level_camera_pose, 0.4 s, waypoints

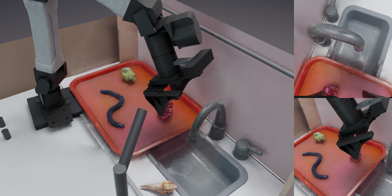R 55 459 546, 35 91 -22, -58 3 -82, 74. Camera 557, 0 63 78, 100 0 0
R514615387535591478442503418074

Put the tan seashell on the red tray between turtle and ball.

R510615344518596480483483403074
